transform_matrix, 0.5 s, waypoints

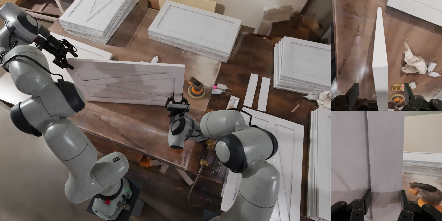R 611 156 147, 95 28 -12, 29 -96 0, 52. L 470 698 371, 16 -43 -89, 95 30 4, 77. Camera -43 -15 1203, 44 17 -88, 36 -93 0
right matrix: 0.117 0.287 0.951 0.611 0.037 -0.958 0.285 0.156 0.992 0.002 -0.123 0.147; gripper: 0.052
left matrix: -0.248 0.955 0.165 0.470 0.855 0.296 -0.426 0.698 -0.455 0.035 -0.890 0.371; gripper: 0.077

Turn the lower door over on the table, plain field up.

right matrix: 0.119 0.291 0.949 0.611 0.042 -0.957 0.288 0.156 0.992 0.006 -0.126 0.147; gripper: 0.011
left matrix: -0.231 0.958 0.172 0.470 0.858 0.284 -0.429 0.694 -0.459 0.048 -0.887 0.372; gripper: 0.076
